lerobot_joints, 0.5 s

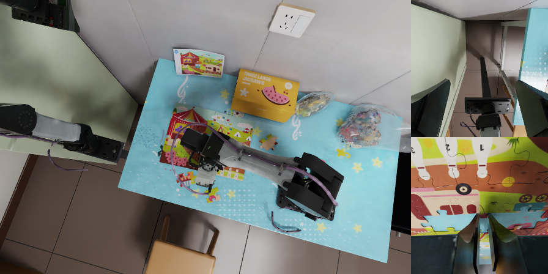R joints 78 115 79 -52 -1 -103, 108 -36 13, -1 2 -100, -2 100 2, 10. L joints 11 86 110 -86 6 9, 281 442 303, 48 -2 -88, 1 -100 2, 87. Camera -10 -35 832, 18 5 -98, 26 -97 0
{"right_j1.pos": 78.5, "right_j2.pos": 115.4, "right_j3.pos": 78.7, "right_j4.pos": -52.2, "right_j5.pos": -0.6, "right_j6.pos": -103.0, "right_grip.pos": 12, "left_j1.pos": 11.1, "left_j2.pos": 86.2, "left_j3.pos": 110.1, "left_j4.pos": -86.1, "left_j5.pos": 6.0, "left_j6.pos": 8.7, "left_grip.pos": 100}

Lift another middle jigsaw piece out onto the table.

{"right_j1.pos": 78.5, "right_j2.pos": 109.3, "right_j3.pos": 78.4, "right_j4.pos": -52.1, "right_j5.pos": -0.5, "right_j6.pos": -102.9, "right_grip.pos": 7, "left_j1.pos": 11.1, "left_j2.pos": 86.2, "left_j3.pos": 110.1, "left_j4.pos": -86.1, "left_j5.pos": 6.0, "left_j6.pos": 8.7, "left_grip.pos": 100}
